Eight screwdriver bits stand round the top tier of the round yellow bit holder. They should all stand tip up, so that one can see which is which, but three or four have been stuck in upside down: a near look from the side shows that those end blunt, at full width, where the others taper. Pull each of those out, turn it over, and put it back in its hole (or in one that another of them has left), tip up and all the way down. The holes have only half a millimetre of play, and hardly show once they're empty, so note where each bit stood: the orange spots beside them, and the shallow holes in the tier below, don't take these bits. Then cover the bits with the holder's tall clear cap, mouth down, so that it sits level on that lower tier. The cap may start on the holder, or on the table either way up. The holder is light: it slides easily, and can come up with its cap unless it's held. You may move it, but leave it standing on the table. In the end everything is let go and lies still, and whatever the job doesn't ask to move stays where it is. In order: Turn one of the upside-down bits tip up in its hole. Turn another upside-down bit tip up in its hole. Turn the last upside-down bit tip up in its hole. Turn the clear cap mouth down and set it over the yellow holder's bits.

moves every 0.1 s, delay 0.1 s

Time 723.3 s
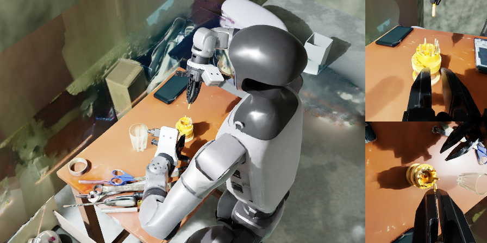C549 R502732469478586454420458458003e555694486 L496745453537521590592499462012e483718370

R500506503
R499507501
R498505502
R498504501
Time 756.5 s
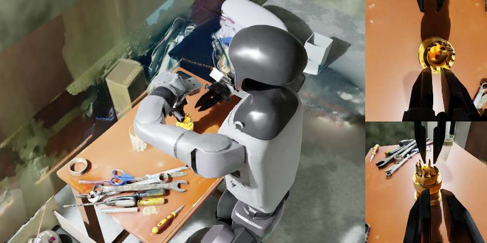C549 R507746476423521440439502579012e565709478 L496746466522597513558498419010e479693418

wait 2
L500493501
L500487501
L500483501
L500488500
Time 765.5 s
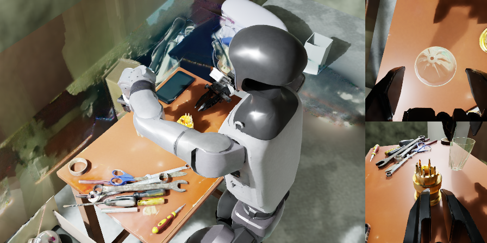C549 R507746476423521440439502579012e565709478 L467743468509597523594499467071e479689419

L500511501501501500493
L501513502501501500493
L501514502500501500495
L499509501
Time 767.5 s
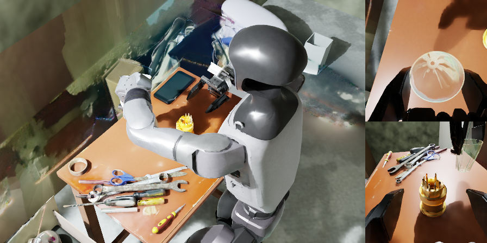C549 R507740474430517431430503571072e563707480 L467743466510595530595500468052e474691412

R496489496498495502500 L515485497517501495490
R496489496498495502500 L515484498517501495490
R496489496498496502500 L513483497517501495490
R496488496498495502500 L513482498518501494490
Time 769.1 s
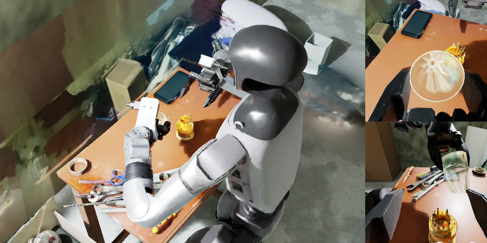C549 R504729467448509415415504552072e558703483 L481732454529547583595498468052e477711372

R495489493498494503500 L508483492517500497490
R495490493498495502500 L508482492518500497490
R495489493498495502500 L508482492518499497490
R496489493497495502500 L508483492517499497490
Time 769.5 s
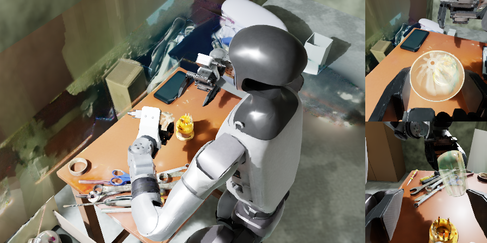C549 R503726465454507412412504547072e557703483 L484729451530529591595498469052e482714366

R496490493497495502500 L509483492517500497490
R496491493498495502500 L508485492516500497490
R495491493498495503500 L507487492514500497490
R496492493498496502500 L506488492512500498490
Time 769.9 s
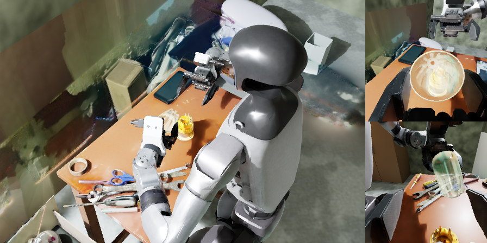C549 R502724463458505409409504542072e555702483 L487725449530511595595499470052e488717362

R497493494498496502500 L506489492511500498490e516509495
R497493494498496502500 L505491493510500497490e516509496
R497494495498496502500 L504491494509499498490
R497494496498497502500 L504493493508499498490
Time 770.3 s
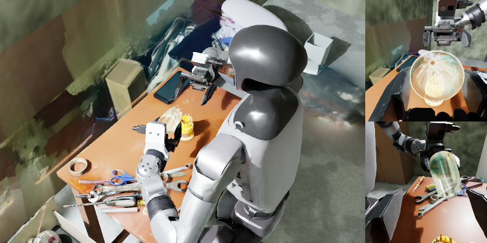C549 R501722462462504408408504539072e554701484 L489723447531500595595499469052e493720361

R497495497498497502500 L505493493508500498490
R497495497499497502500 L504494494507500498490
R498495498499497502500 L504494495506500498490
R498496498499497502500 L504495495505500498490
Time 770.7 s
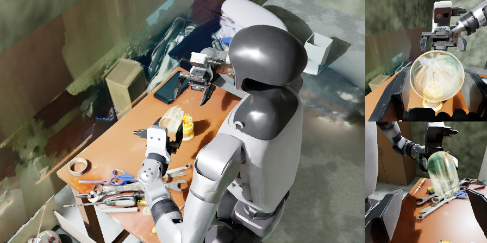C549 R500721460464503407407503536072e552699484 L490722445530491595595500470052e496722360

R498496498499498502500 L504495495505500498490
R497496498499498502500 L504496495505499498490
R497496498499497502500 L504495495505499498490
R497496497499497502500 L504495495505500498490
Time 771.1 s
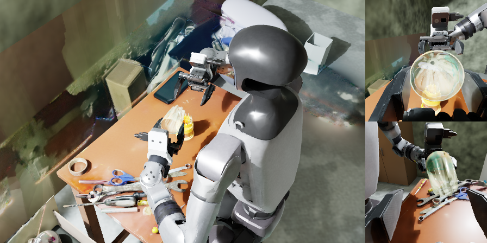C549 R500721460465503406406503535072e551699484 L491721444530486594595500470052e498722360

R497496496498497503500 L504495495505500498490
R497496496498497503500 L504496495505500498490
R497496497498497502500 L504496495505500498490
R497496497499496502500 L504496495504500498490
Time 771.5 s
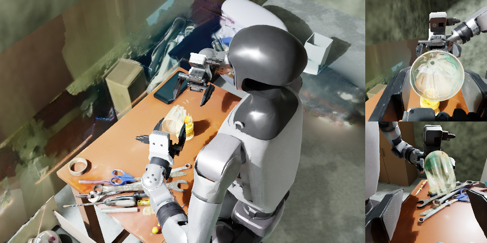C549 R500721459466502406406503534072e551699484 L491720443530481594595501470052e499723360

R496496496499496502500 L504496494504500497490
R496496496498496502500 L505495494505500497490
R497496497498497502500 L503496496504500497490
R498496499498498502500 L502496497502500498490
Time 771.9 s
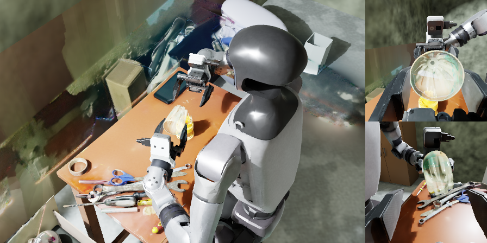C549 R500720458468502405405503532072e550699484 L492719442530477593595501470052e501724360

R498496499498498502500 L502498498
R498497500498498502500 L502497498
R499499500 L503497498
R499499501 L503497498
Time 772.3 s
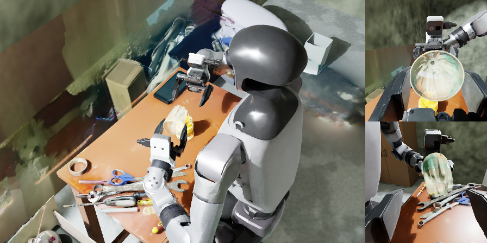C549 R499720458468501405405502532072e550698484 L492719442529476592595501470052e501724360

L502498498
L501499499
hold
hold
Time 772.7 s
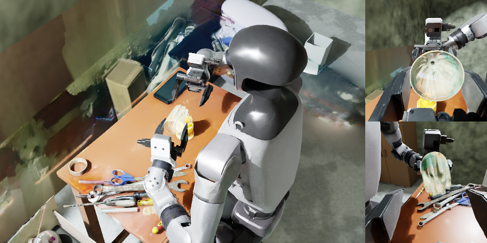C549 R499719458468500405405502532072e550698484 L493718442529475592595500470052e501724360

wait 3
R497500495500500500500
R495500489
R493501485
R494503484
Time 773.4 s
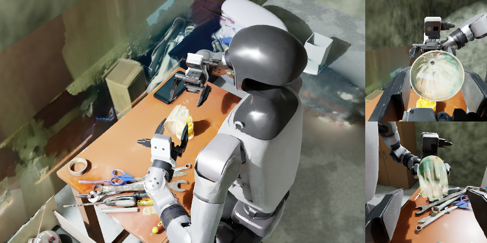C549 R498718456467499405405501533072e549698484 L493718442529475592595500470052e501724360

R494503484
R494503484
R495504483501499499490
R496504483501499499490
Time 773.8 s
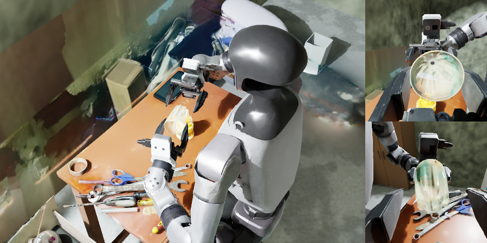C549 R495718450467499405405501533070e548698484 L493719442530475592595500469052e501724360

R499503489501499499494
R501503494
R501503498
R501503499
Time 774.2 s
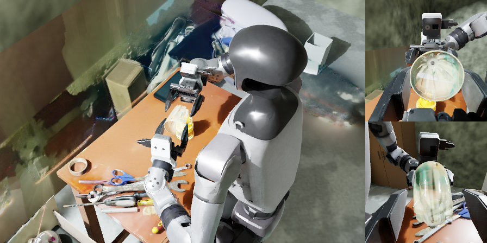C549 R494718447468499405405501532063e548698484 L493719442530475592595500469052e501724360

R501503499
R501503499
R501502499
R501501500500500500463
R501501500500500500463
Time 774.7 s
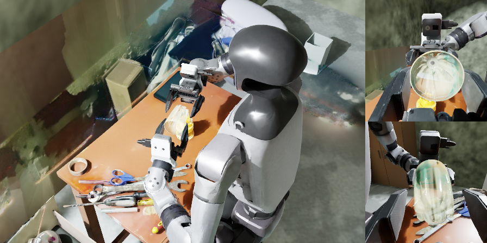C549 R494719447468500405405502532056e548698484 L493719442530475592595500469052e501724360

R500500500500500500476
R500500500500501500485
R500500500500501500485
R500500500500500500485
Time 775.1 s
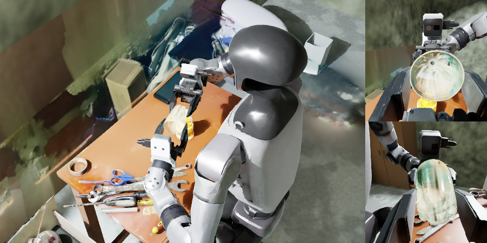C549 R494719447468500405405502532041e548698484 L493719442529475592595500470051e501724360

L501500500500500500515
L501500500500500500515
L500500500500500500511
hold
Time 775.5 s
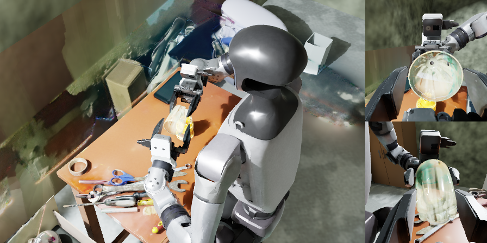C549 R494719447468500405405502532041e548698484 L493718441529475592595500470064e501724360

hold
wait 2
R500500501 L498500494
R501500502 L496500489
R501500503 L494499484
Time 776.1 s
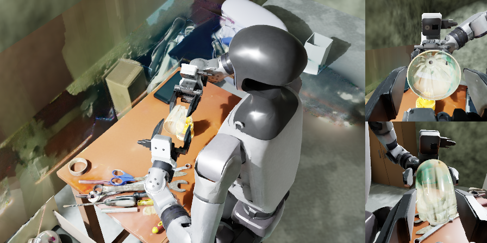C549 R494719447468500405405502532041e548698484 L493719441530476592595499469065e502723359

R501500503 L492497483
R501500504 L492497483
R501499504 L492497483
R501499504 L492497483
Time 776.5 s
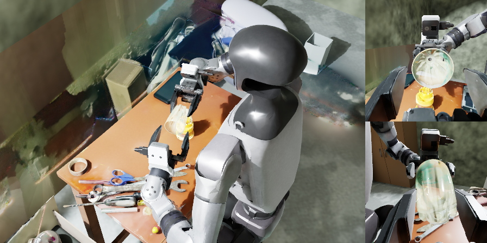C549 R495720447469501405405502531041e548698484 L491719435530475592595499469065e502721356

R500498506504502499490 L494505489498498501500
R500498507509502497490 L495511494495497502500
R501498506513501495490 L498516497492497503500
R502501502509500495490 L499512498493498503500
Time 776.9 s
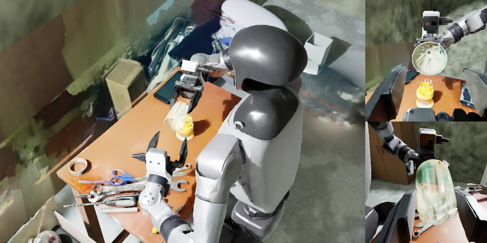C549 R495719450467507406405501533041e549696485 L490721431529478593595498470065e503719354

R502502502508500496490 L500511503494498503460
R502502503508500496490 L501511507494498502460
R502501505510500496490 L503513510493498502460
R502502505510500496490 L504513511493499502479
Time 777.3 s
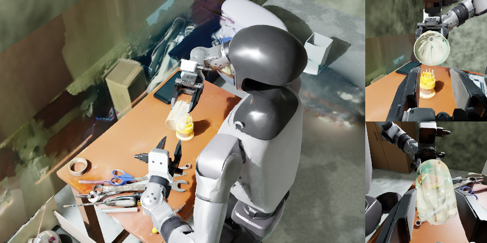C549 R495719450469519407405502532041e550691486 L491725433528487595596499472026e503719353

R501502504508500497490 L504511509495499502491
R501502504508500497490 L504510509495499502500
R501501505509501497490 L504511510494499502500
R502502506511501496490 L505511512493499502500
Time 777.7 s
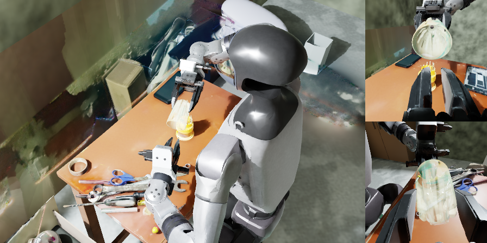C549 R496720451470528409405502532041e550688487 L492729435527493596596499473012e503720354

R502502505511501496490 L505512512493499502500
R501502504508501496490 L504509510495499501500e503506505
R501502504508500497490 L504509510495499501500e503506506
R501502505509500497490 L504510511494498502500
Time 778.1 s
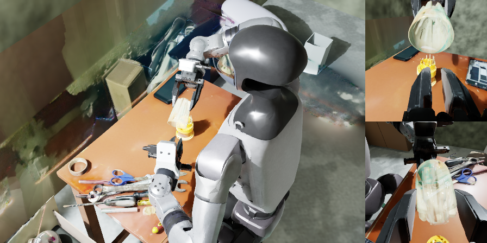C549 R496720453471541413405502532041e551683487 L494733440526502597597499474012e502721356

R501502506510501497490 L504511512493498503500
R502502506510501496490 L506511512493499502500
R501501505508501497490 L504509510495499502500
R501501505509501497490 L504509510495499502500
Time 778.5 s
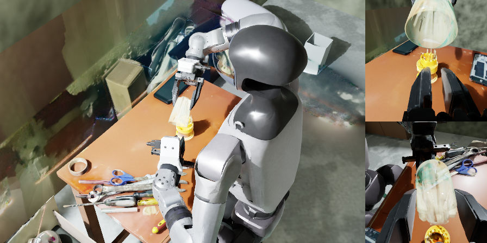C549 R497721454473550418405502532041e551680487 L495736443524509597597499476012e503723358

R501502506509501497490 L505509511494499502500
R502502506510501496490 L506510513493499502500
R501502506510501496490 L506511513493499502500
R501502506509501497490 L505509511495499501500
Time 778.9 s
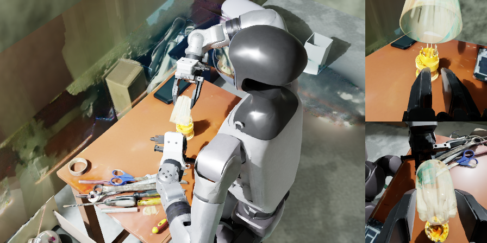C549 R497721456475559423405503532041e551677487 L496740447522517596597499478012e502724360

R501503508513501495490e502495499 L504505505
R502503510518501494490e501491499 L502501502
R501502512522501494490
R502503513523502493490
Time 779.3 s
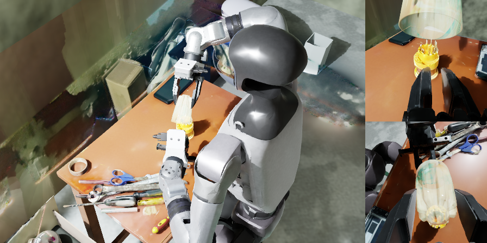C549 R498722457479571433406504533041e551675487 L497742449521521595598499478012e501725362

R502504513523502493490
R504506513523502491490
R504506512522501492490
R504506512521502492490
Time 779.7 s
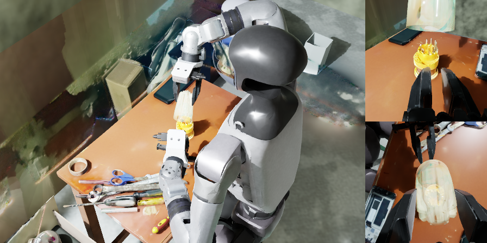C549 R499723461487589457406503533041e548669485 L497742449521521595598499478012e501725362

R502504510515502495490
R502504510514502495490
R501503510515501495490
R501502510515501495490
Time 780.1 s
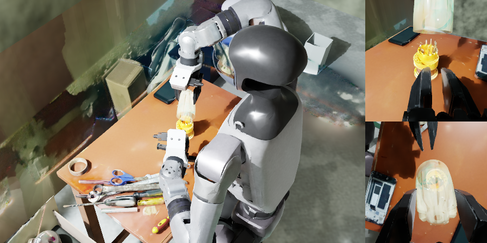C549 R500725463494597475406503534041e544666484 L498742450521521595598499478012e502725362

R501502510514501496490e489499496
R501502510513502497490e490500497
R499501509513501498490
R500501508512501497490
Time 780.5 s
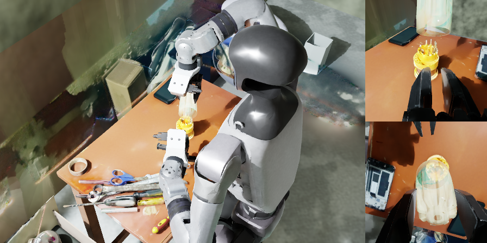C549 R501726466500599489406504535041e540665482 L498742450521521595598499478012e501725362

R499500507508501498490
R499501506505501500490
R498502504
R498502503
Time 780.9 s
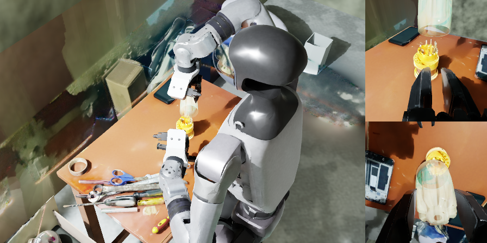C549 R501726467503600498406503535041e537664481 L498742450521521595598499478012e501725362

R499503503
R499504503
R499505502
R499505502
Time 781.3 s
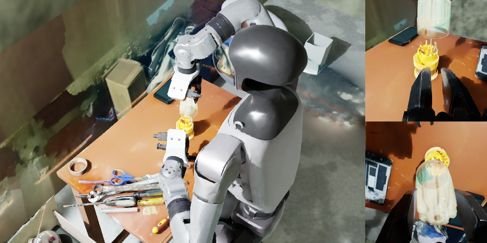C549 R501727467502600498406503535041e537665481 L498742450521521595598499478012e501725362

R499504503
R499503503
R499502502
R499501502
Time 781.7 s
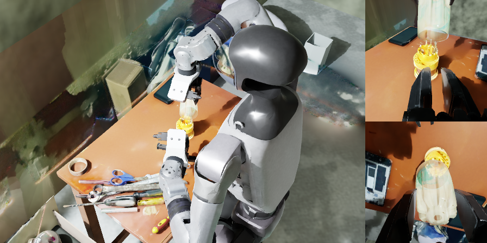C549 R501729467502600499406503535041e537665481 L498742450521521595598499478012e501725362

R499501503
R499501502
R499500502
R499500502
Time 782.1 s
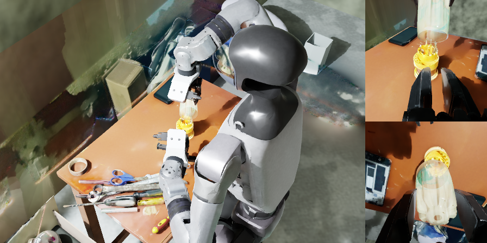C549 R501729467502600499406502535041e537666481 L498742450521521595598499478012e501725362

hold
hold
hold
hold
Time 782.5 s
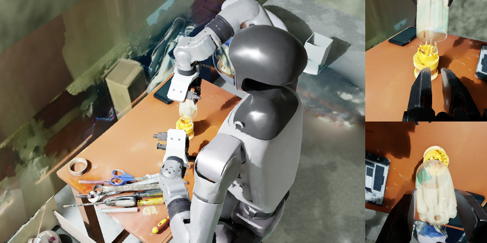C549 R501729467502600499406502535041e536666481 L498742450521521595598499478012e501725362

R498502498
R495505497
R496508497
R498509498
R499507500
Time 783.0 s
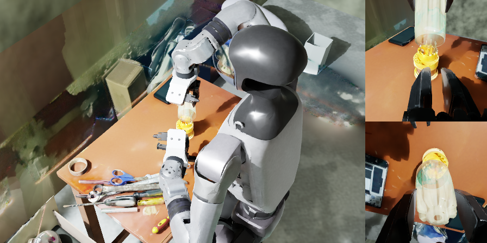C549 R500731467502600500406502535041e535667481 L498742450521521595598499478012e501725362

R499506500
R499507500
R500506500
R500506500
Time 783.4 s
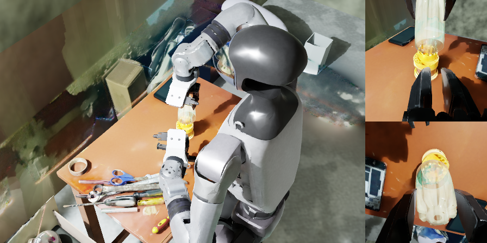C549 R500734467502600499406502535041e534669481 L498742450521521595598499478012e501725362

R500505500
R500505500
R499504500
R500505500
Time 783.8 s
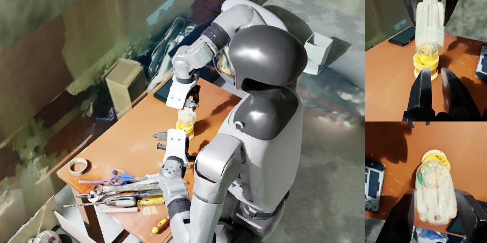C549 R500735467502600499406502535041e534670481 L498742450521521595598499478012e501725362

R500505500
R500505500
R501505500
R501506500
R502508500
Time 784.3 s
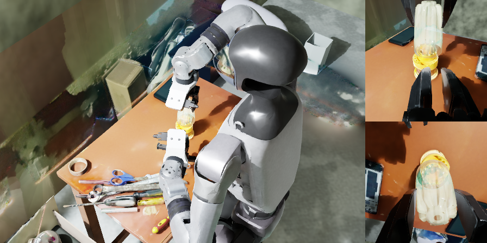C549 R499736467501600500406501535041e534670481 L498742450521521595598499478012e501725362

R502509500
R503508499
R500504499
R500504499
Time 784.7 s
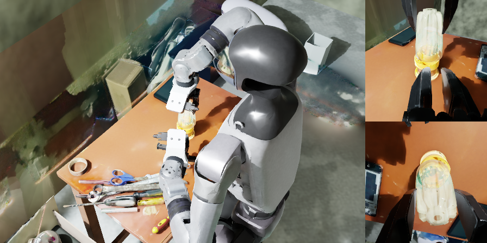C549 R500738467502600500407502536041e533672482 L498742450521521595598499478012e501725362

R500504500
R500504500
R500503500
R501502499
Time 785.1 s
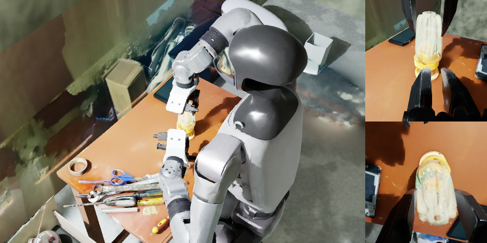C549 R499739467502600500407502536041e533672482 L498742450521521595598499478012e501725362

R501502499
R501502499
R501502499
R501502499
R501502500
R501502500
R501502499
R501502499
R501502500
R501502499
R501502499
R501500500
R501498500
R501499499500500499522
R501499499500500499522
R501498500499500500515
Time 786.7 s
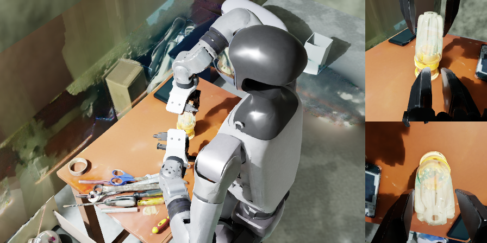C549 R500740467502600500406502535053e533673482 L498742450521521595598499478012e501725362

R500498500
hold
hold
hold
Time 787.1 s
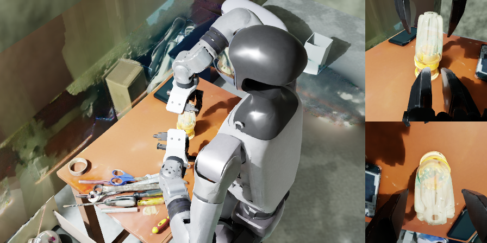C549 R500740467502600500406502535061e533673482 L498742450521521595598499478012e501725362

R500493500
R500487500
R499482499
R499482498
R500482499
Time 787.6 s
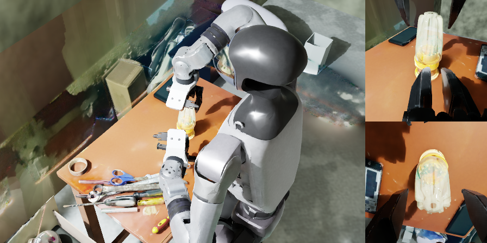C549 R499735467501600500406501535061e534670482 L498742450521521595598499478012e501725362

R500483499500500500519
R500482499500500500519
R500483499500501500511
R500482499
